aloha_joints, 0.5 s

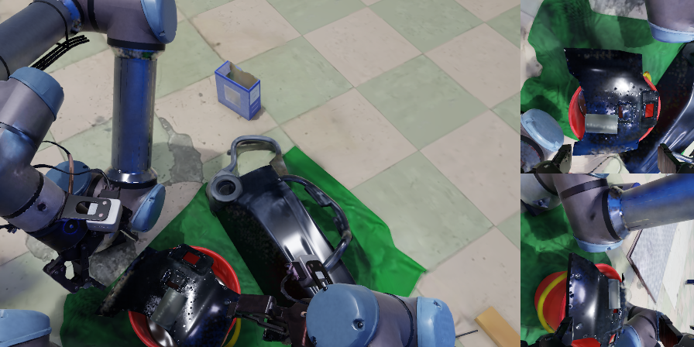R joints 77 -101 102 -43 -70 -72, 243 -152 354, -59 50 -64, -49 41 77, 88. L joints -35 -129 112 -72 -66 -69, 82 17 377, 35 -23 -91, 79 59 15, 87. Camera 175 -364 1121, 22 51 -83, 92 -39 0
[-0.611, -2.243, 1.958, -1.265, -1.148, -1.205, 1.00, 1.336, -1.760, 1.776, -0.759, -1.225, -1.251, 1.00]

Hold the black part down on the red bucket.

done
